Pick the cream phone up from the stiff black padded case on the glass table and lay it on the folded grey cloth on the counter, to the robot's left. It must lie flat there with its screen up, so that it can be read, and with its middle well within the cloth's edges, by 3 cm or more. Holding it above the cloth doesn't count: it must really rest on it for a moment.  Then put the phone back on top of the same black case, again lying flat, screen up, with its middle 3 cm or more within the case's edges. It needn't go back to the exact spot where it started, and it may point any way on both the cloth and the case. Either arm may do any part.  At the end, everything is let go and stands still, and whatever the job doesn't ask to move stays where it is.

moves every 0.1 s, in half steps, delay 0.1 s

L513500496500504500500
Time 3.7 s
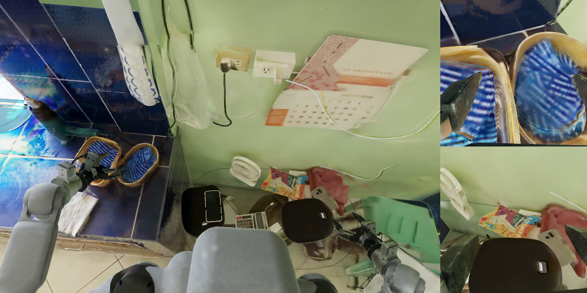C563 R634765307478557579596498528089e600728172 L411729353536559572589500455088e381692208

L526498492500508500500
L555496485500516500500
L576494481500524500500e490466508
L600492475500536500500e486458520
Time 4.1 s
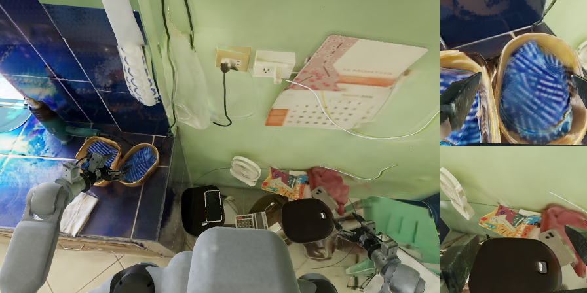C563 R634765307478557579596498528088e600728172 L418729351542559569585500448088e380691209

L609496469500542502500
L611494469500544502500
L609492469500546500500
L605494470500548500500
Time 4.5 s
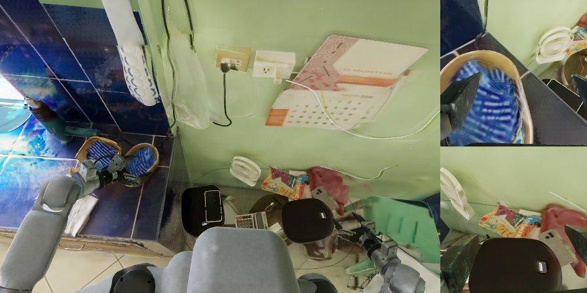C563 R634765307478557579596498528088e600728172 L441727344561559553566500425088e377685216

L601496471500548500500
L596502474500548502500
L592508474500548502500
L590514475497548508500
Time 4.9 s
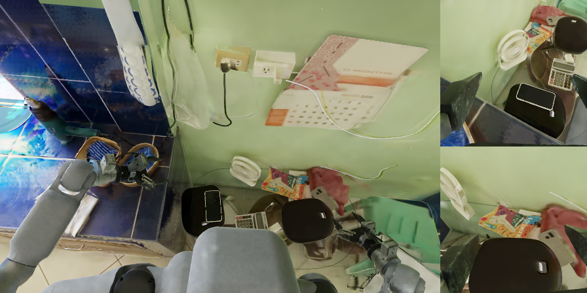C563 R634765307478557579596498528088e600728172 L462726338576559529535500406088e373680233

L585522477496548513500
L583528480499548516500
L578536481499546516500
L572546482499546518500
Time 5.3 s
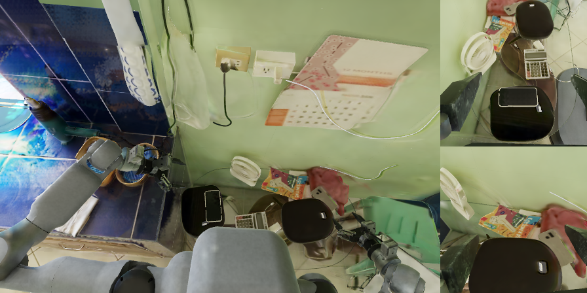C563 R634765307478557579596498528088e600728172 L480731333575566501501501400088e375675258

L566554485501548518500
L557564488505546519500
L548572492507546519500
L540578493507546519500
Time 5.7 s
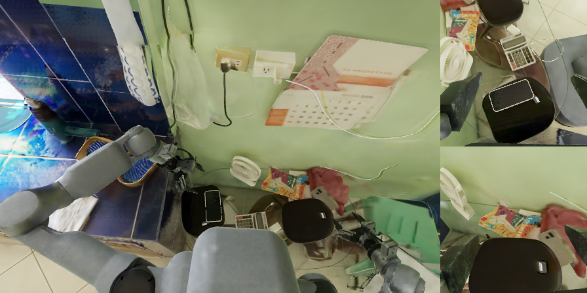C563 R634765307478557579596498528088e600728172 L493742330561576479467501406088e384670284

L533582498509544520500
L522586500511544520500
L516588501511544518500
L508592503513544517500
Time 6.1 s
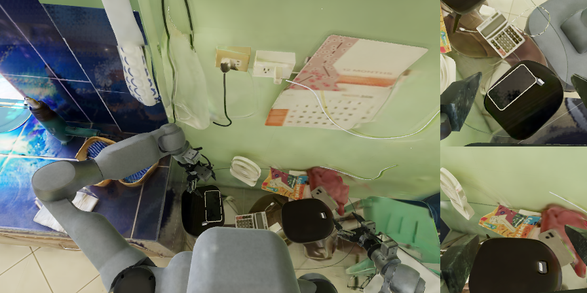C563 R634765307478557579596498528088e600728172 L499759329541586469437501422088e398670303

L503594505515544517500
L504596503516542515500
L506596503518542513500
L502600502518542511500
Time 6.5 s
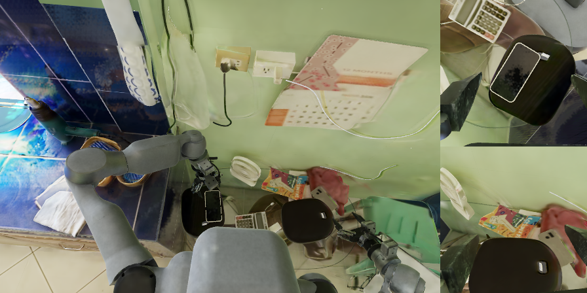C563 R634765307478557579596498528088e600728172 L500781331518594472413501450088e414674316

L504602503518542511500
L502608500519540509500
L504610499519540507500
L500616498517536505500
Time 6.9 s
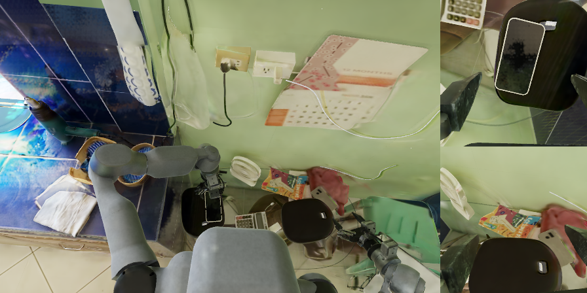C563 R634765307478557579596498528088e600728172 L501802333504599484402501479088e426680322

L503620496518534503500e559538521
L497614493509518504500e556536516
L493602495504504503500
L491582505
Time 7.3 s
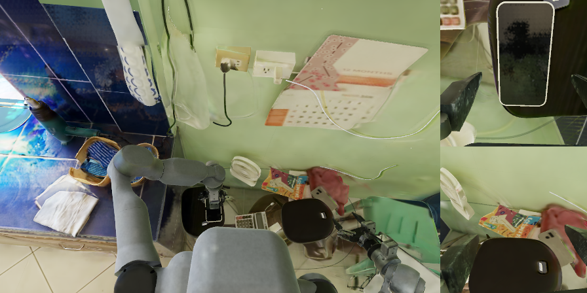C563 R634765307478557579596498528088e600728172 L502822333502600492400501494088e435687325

L492566499
L498544500e532512506
L498528500e531498508
L495510505
